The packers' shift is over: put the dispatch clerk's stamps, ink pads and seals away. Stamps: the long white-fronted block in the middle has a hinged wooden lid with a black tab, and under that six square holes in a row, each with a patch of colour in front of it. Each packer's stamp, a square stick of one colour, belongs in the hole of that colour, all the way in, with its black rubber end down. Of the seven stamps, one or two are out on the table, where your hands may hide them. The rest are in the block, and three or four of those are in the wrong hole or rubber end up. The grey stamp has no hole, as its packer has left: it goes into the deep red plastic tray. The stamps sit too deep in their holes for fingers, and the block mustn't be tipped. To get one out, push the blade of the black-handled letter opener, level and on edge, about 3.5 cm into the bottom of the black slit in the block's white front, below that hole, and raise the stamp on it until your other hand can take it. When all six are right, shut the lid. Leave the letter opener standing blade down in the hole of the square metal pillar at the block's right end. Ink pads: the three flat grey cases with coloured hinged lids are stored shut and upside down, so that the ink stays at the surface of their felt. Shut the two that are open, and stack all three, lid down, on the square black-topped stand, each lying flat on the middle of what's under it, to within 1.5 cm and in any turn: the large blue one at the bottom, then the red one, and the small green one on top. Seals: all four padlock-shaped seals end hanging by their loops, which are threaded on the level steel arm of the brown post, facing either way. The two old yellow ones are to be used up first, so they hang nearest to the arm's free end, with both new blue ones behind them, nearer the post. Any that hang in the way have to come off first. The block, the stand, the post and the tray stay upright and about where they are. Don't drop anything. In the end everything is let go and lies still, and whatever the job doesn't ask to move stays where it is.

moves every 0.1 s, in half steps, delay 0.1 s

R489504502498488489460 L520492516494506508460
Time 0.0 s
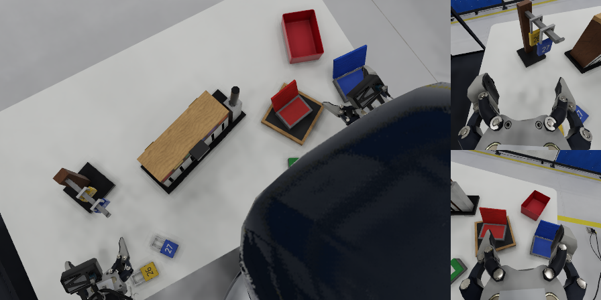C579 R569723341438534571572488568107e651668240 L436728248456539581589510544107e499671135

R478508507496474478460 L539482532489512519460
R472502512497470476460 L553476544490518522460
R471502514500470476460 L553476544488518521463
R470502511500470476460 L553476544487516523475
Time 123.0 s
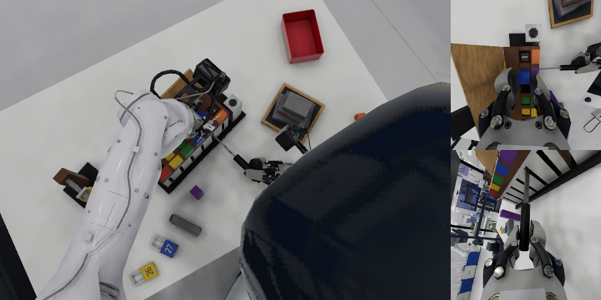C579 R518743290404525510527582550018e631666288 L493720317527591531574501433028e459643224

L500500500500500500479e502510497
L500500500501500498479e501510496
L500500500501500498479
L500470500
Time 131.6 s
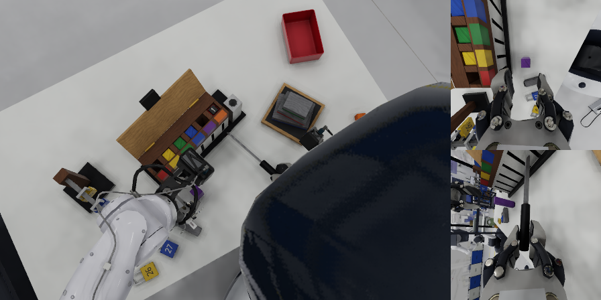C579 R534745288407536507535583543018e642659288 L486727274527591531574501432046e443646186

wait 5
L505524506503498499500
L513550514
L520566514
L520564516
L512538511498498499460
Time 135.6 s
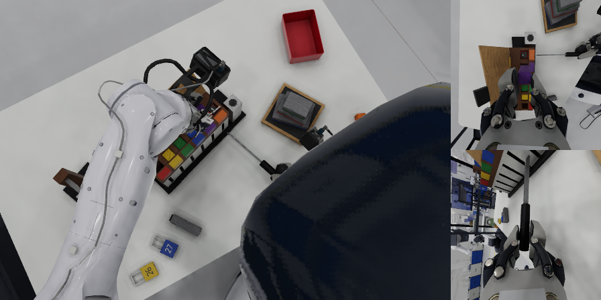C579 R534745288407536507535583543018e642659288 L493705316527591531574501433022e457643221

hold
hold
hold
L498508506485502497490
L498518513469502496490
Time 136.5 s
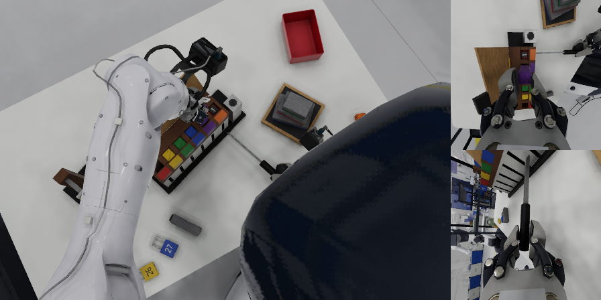C579 R534745288407536507535583543018e642659288 L492708319529594518574490434022e465640230

L500510500
L499510502
L502510504
L501508506
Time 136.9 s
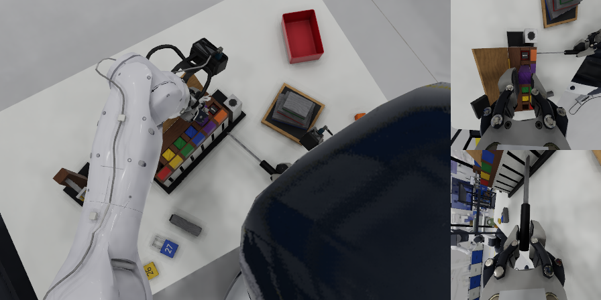C579 R534745288407536507535583543018e642659288 L493710319529594517574489434022e466640232

L498508506
L499508502506500499490
L499508494512500501490e471504475
L497506491507498500490e475500480
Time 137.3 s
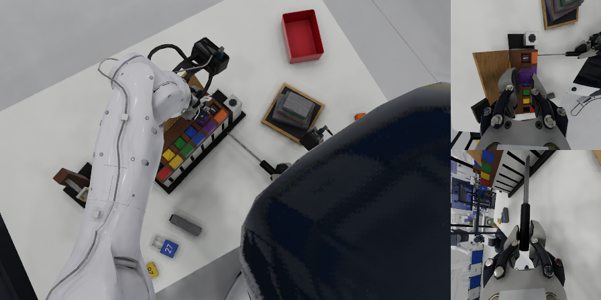C579 R534745288407536507535583543018e642659288 L493711320529594520574491433022e467641232

L497506491
L498502496
hold
hold
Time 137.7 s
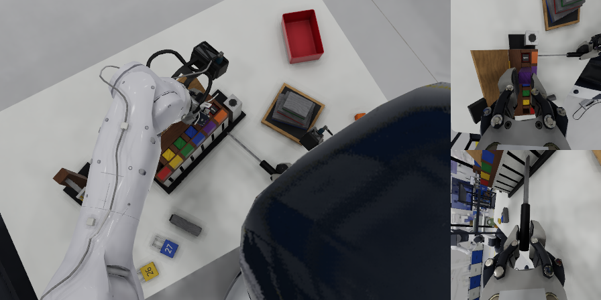C579 R534745288407536507535583543018e642659288 L493712319529593522574492433022e463641229

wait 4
L498510492509500501505
L499518484518500502500
L500532486513502502500
L503540492
L504546498
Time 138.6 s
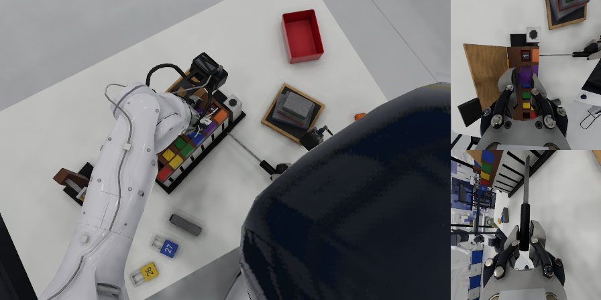C579 R534745288407536507535583543018e642659288 L492716317528591529574499433023e460644224

L503548499
L504528501501500498517
L504508501501500498517
L502500504501500498512
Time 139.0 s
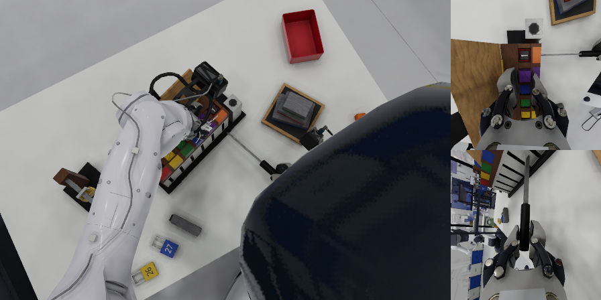C579 R534745288407536507535583543018e642659288 L492724317528591529574499433030e461647224

L502498504
L502498504
L505498503
L503498502
L500474500
L498448496
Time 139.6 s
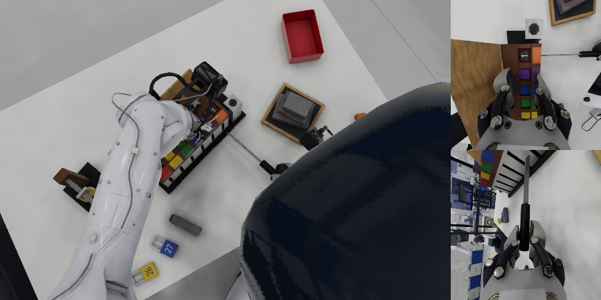C579 R534745288407536507535583543018e642659288 L493723316529591529574498432038e460647222

L509448487513500492507
L525462474522500486507
L533486462521500483505
L534492468519500484500e482532439
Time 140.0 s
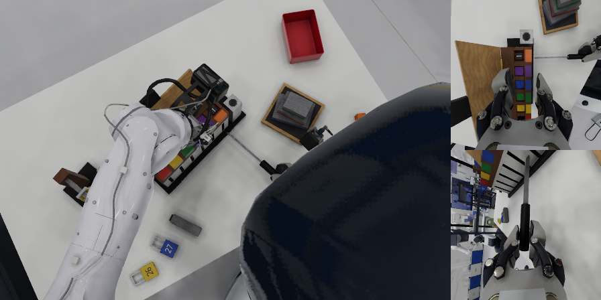C579 R534745288407536507535583543018e642659288 L496715313534586538574501433043e455647215

L528496473514500487500e490528452
L516496487508500491500
L510496490507500493500
L510496490509500494500
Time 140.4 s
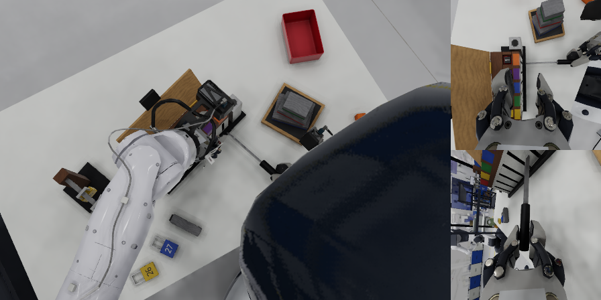C579 R534745288407536507535583543018e642659288 L501714309541579546574501432044e452651206

L512498486506500495500
L511498488506498495500
L508498491506498495500
L508498488506500495500
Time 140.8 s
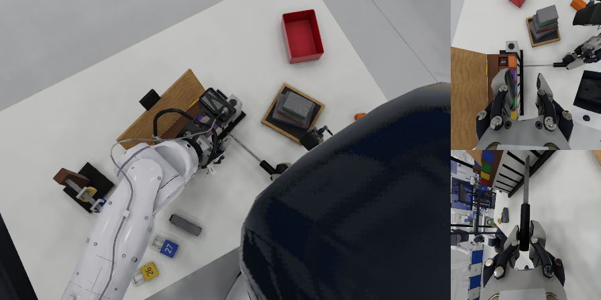C579 R534745288407536507535583543018e642659288 L503713307544575550574501433044e451653202

L508496491508500496500
L503498495
hold
hold
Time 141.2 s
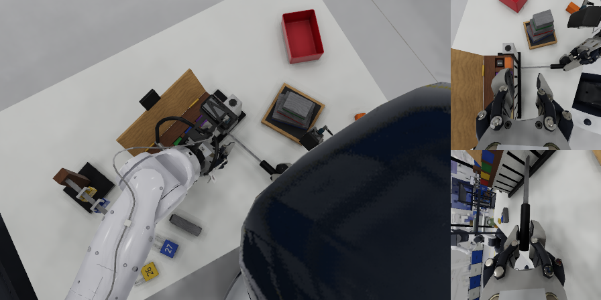C579 R534745288407536507535583543018e642659288 L505713305546572552574502432044e451654200

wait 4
R497512505507500493490
R493522510516500487490
R490518508515500489490
R492512504510502492490
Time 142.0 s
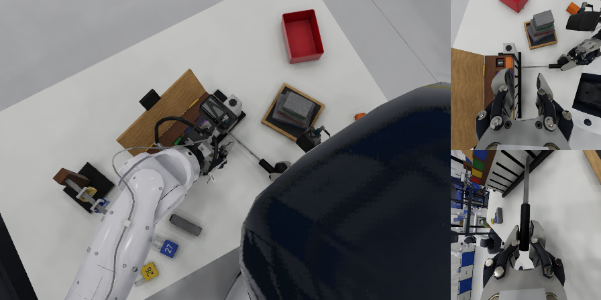C579 R533748289409541510540578548018e641660289 L505713306546571553574502433044e451654200

R492506504505500496490
R493500503
R494500505
R495500507
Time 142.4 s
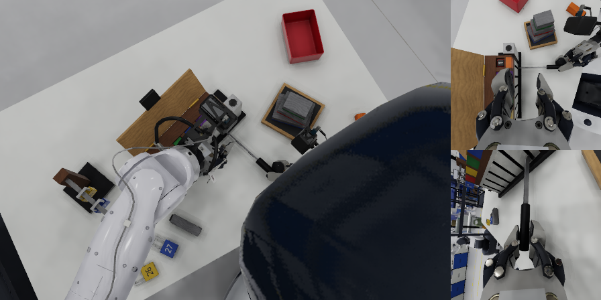C579 R532749290410543512542575551018e640661289 L505713306546571553574502433044e451654200

R494500505
R493500507
R492500509
R490500510
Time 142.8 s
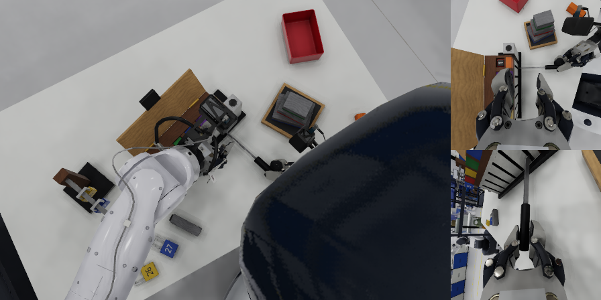C579 R531749291410543511543575551018e639661289 L505713306546571553574502433044e451654200

R493498507
hold
hold
hold
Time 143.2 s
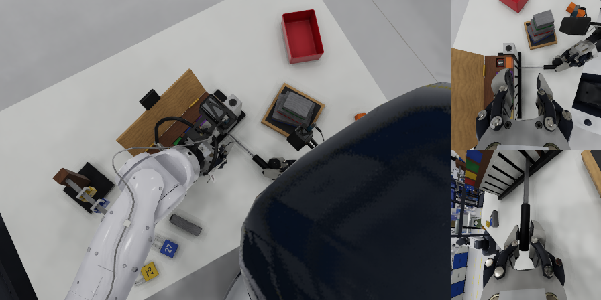C579 R530749292410543512542575551018e638661289 L505713306546571553574502433044e451654200

R490500510 L494500523511500488500
R479500520503502499490 L488500545522500479500
R473498525 L480506554523498477500
R471498524 L481506555523498477500
R483474517512500511490 L480508557523498477500
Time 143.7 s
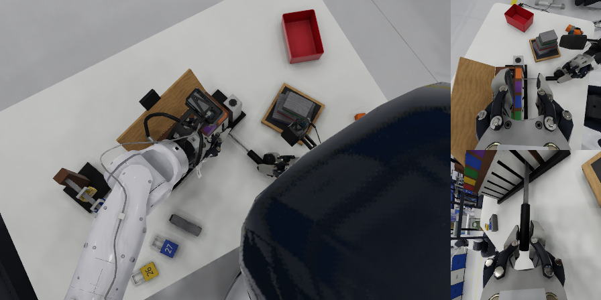C579 R526749295411543513543574551018e636662290 L503712315556554563574502433044e454656202

R492448509521500522490 L481510555524500475500
R499468497513500514490 L486532539517498483500
R505494493 L488556521507498493500
R502498497 L498542506499500497460
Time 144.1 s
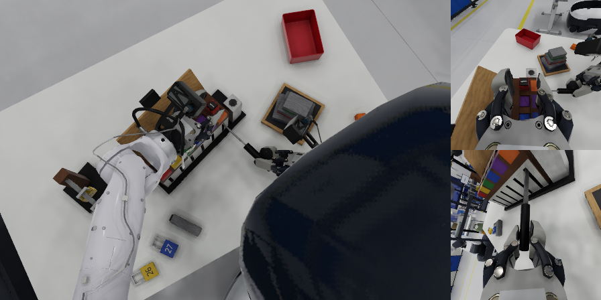C579 R524743298407534517537572558018e636662290 L500714325562535570574502433044e460660209

L502518501498500499460
L502502501500500500467
L503502499498500499479
L503502499498500499479
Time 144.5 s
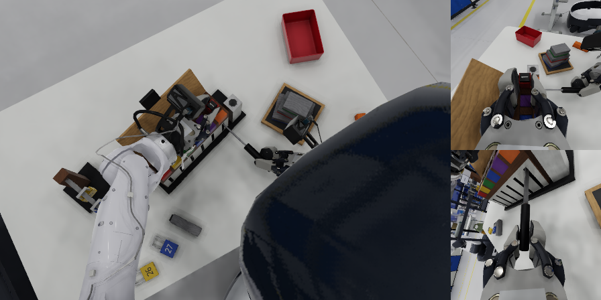C579 R524743298407534517537572558018e636662290 L499718325562534571575502434022e463661211

L503502499500500500479
L503474499
L503448499
R514500487 L503432499
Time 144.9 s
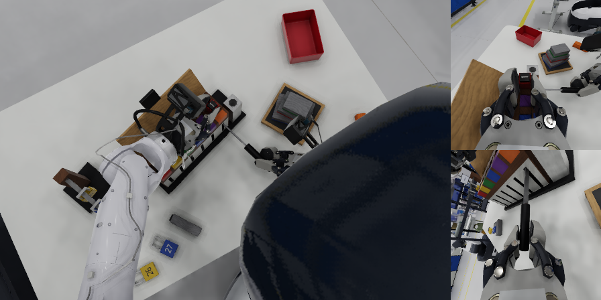C579 R524743297407534517537572558018e637662289 L499716325562535570575501434023e462660210

R524502475498500499490 L502438501
R527504472 L501450503
R520504482 L501464503
R519504484497500498490 L499480502
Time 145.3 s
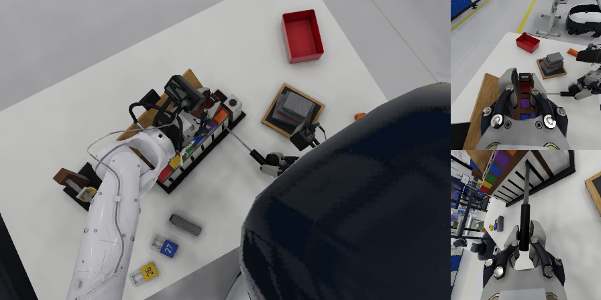C579 R528743294407534517537573558018e639661289 L500705325562535570575501433023e458658207

R517504485 L497494501
R517506485 L494498501
R515504489 L496498502
R514504490499500497490 L497498501
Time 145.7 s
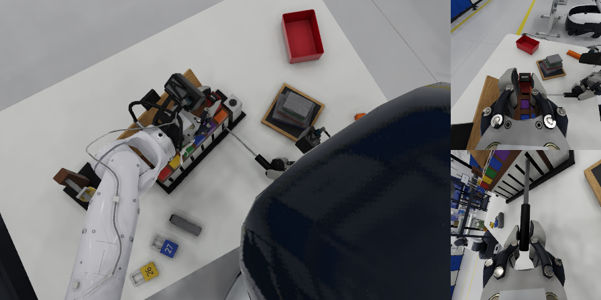C579 R531743291407534516537573557018e641660288 L500704325562534570574501433023e457658207

R512504489 L497498501
R512504489e512500489 L497498501
R511504491e512500489
R507504497
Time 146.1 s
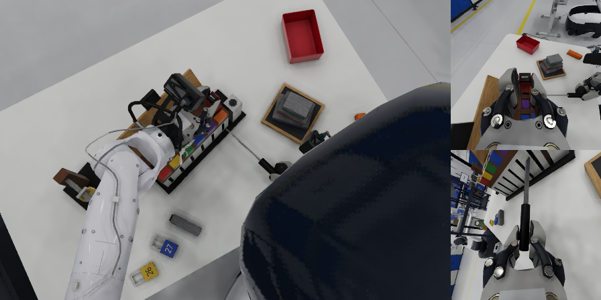C579 R533743289408535516538573557018e643660287 L500704325562534570575501433023e457658207

hold
hold
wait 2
R507478505486508500490
R512454508473518501490
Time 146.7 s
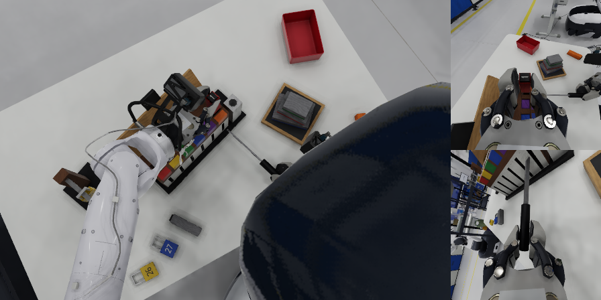C579 R534743289408536516539574555018e644659287 L500704325562534570575501434023e457658206

R512442508470522501490
R511444505470522501490
R506466502484512501490
R506470502486510503490
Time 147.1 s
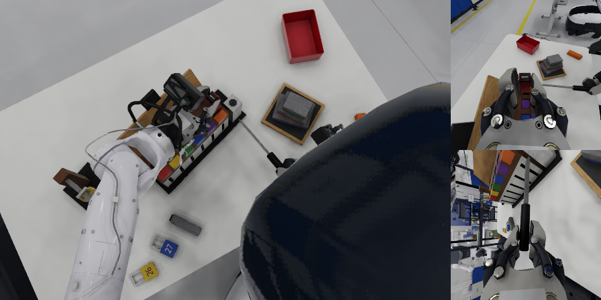C579 R536733290411539522545583533018e650653288 L500704325562534570575501434023e457658206

R508468506480514501490
R507464507483512500490
R505478503492506502490
R503484502492506502490
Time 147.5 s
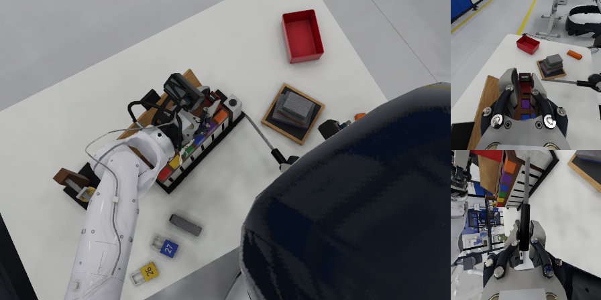C579 R537727291412541525546587520018e653650288 L500704325562534570575501434023e457658206

R503484502490508500490
R502480504492506502490
R503484502493506500490
R503486502493506500490
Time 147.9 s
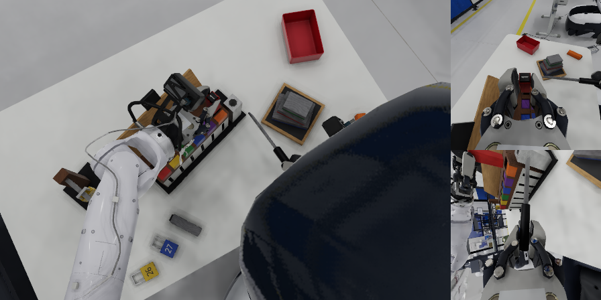C579 R538723291413542526546588512018e654648288 L500704325562534570575501434023e457658206

R502486501492506502490
R502486504492506502490
R502490501 Le495492504
R502496501 Le495492504
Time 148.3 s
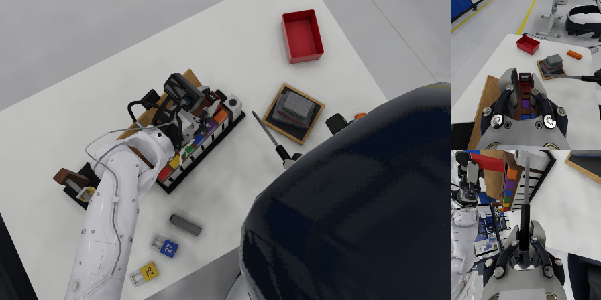C579 R538721291414543527546589505018e655646289 L500704325562534571575501434023e457658206

L501504498
hold
hold
R501476506487510501490
R505454511474520502490
